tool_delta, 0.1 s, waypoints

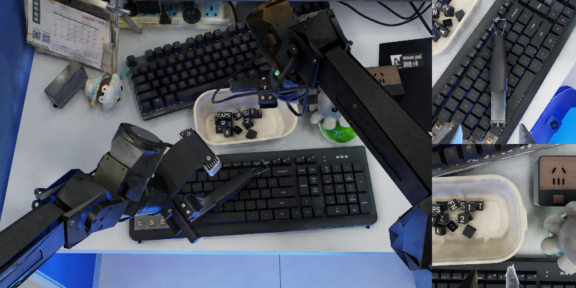R 87 738 437, -1 96 29, 100 -1 6, 21. L -65 739 276, 46 82 34, 58 2 -82, 42. Camera 878, -3 90 43, 100 3 0

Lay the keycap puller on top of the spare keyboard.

R500500500499501500499 L501502501498500500499
